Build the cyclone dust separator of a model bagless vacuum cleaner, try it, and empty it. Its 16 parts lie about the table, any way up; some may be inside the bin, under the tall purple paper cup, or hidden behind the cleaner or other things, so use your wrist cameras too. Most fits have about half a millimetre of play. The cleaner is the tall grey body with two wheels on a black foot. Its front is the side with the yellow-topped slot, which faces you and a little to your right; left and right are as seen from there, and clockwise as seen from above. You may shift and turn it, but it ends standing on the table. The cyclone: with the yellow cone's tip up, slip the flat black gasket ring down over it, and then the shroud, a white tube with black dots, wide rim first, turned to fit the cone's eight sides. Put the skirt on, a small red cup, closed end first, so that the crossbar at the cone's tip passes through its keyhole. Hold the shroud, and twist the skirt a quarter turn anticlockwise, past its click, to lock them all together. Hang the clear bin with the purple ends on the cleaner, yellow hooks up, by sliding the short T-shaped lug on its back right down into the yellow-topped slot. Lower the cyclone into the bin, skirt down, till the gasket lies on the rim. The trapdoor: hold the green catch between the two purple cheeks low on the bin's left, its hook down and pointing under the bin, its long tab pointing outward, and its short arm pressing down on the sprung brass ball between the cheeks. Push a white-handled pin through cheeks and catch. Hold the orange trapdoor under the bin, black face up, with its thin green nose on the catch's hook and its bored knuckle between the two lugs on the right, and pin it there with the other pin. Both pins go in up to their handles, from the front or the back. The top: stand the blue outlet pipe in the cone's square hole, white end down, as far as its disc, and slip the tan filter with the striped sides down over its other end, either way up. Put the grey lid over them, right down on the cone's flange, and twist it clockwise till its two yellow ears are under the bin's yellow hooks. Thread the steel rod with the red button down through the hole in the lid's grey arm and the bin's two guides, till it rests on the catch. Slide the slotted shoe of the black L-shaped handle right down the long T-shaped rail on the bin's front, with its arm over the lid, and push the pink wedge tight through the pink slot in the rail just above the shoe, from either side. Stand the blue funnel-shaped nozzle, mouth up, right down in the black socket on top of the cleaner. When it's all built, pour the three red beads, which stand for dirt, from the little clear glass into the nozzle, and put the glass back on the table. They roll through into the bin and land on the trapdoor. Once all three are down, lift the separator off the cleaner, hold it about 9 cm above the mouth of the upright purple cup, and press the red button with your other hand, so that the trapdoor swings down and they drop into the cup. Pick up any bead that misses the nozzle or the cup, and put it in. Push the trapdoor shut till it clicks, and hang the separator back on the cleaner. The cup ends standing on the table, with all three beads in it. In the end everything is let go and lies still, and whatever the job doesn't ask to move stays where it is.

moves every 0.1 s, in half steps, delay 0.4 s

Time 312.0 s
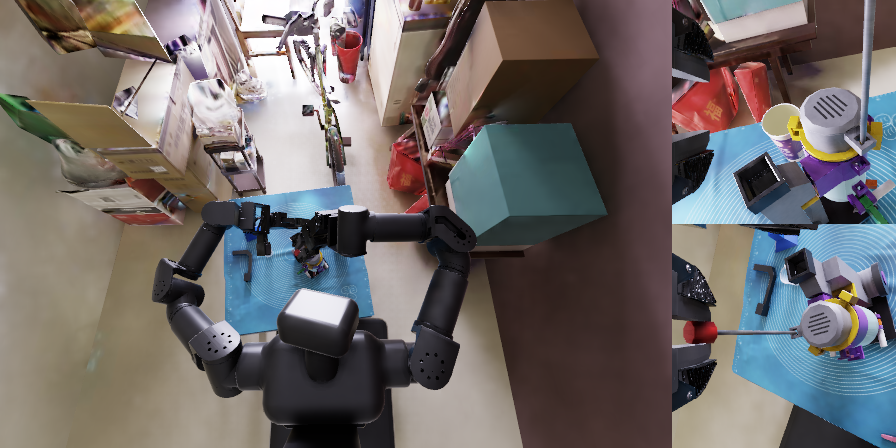C569 R466738314452586483537502407020e574679308 L470761349567573516426566513044e386714277

R500514500
R500514500
R500514500
R502518500
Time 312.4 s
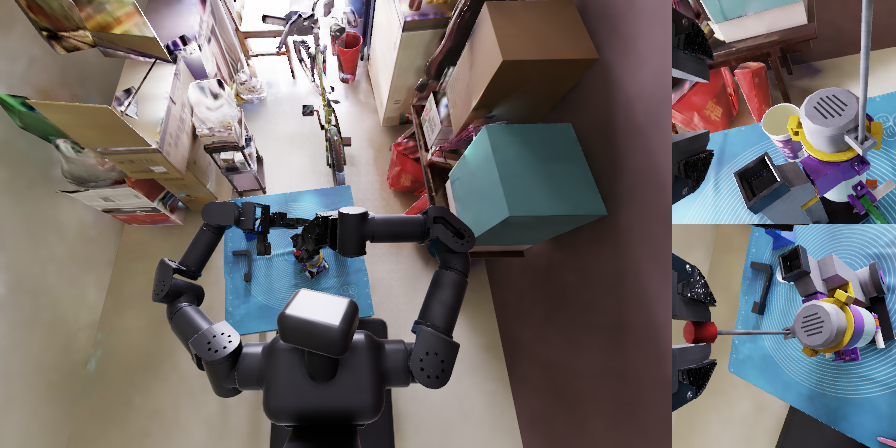C569 R467742315452586483537502407020e574680308 L470761349567573516426566513044e386714277

R500510500
R500508500
R500510500
R500512500
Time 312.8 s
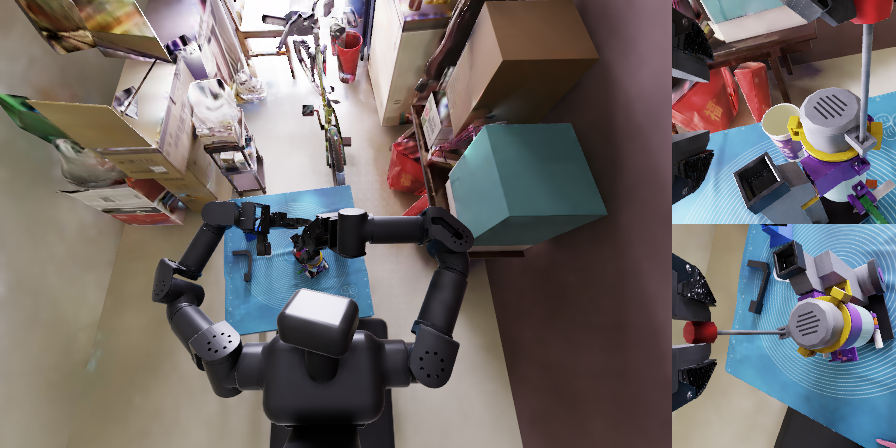C569 R467745315453586483537502407020e574682308 L470761349567573516426566513044e386714277

R500512500
R500506502
hold
hold
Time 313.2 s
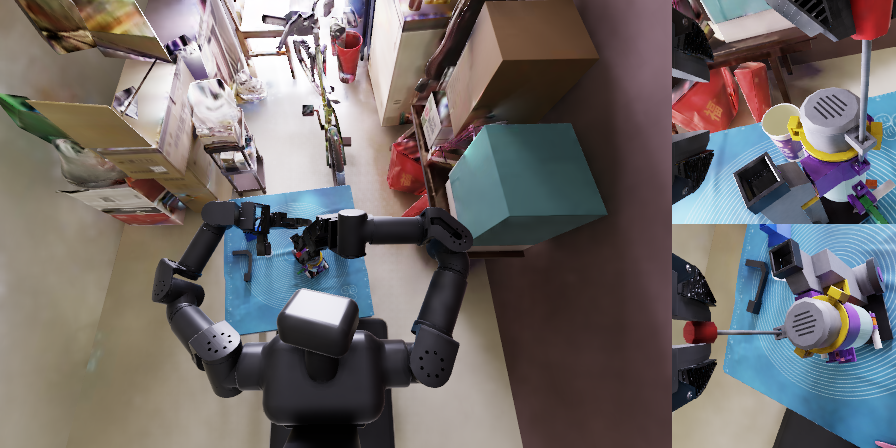C569 R467747315453586483537502407020e574683308 L470761349567573516426566513044e386714277

hold
R502506500
R502512500498496500490
R502520500
